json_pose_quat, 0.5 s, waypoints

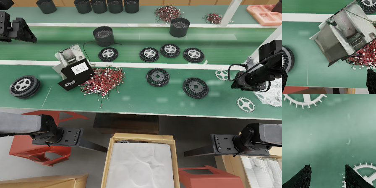R 258 -448 60, 24 -7 -97, -24 -97 1, 42. L 269 448 308, 46 2 -89, 1 -100 -2, 94. Camera -85 0 557, 50 5 -86, 5 -100 -3
{"right": {"position": [0.258, -0.448, 0.060], "rotation": [0.018, 0.985, -0.121, 0.124], "gripper": 0.042}, "left": {"position": [0.269, 0.448, 0.308], "rotation": [0.010, -0.971, -0.002, -0.239], "gripper": 0.094}}

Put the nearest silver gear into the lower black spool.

{"right": {"position": [0.203, -0.492, 0.050], "rotation": [0.018, 0.982, -0.143, 0.124]}, "left": {"position": [0.269, 0.448, 0.309]}}
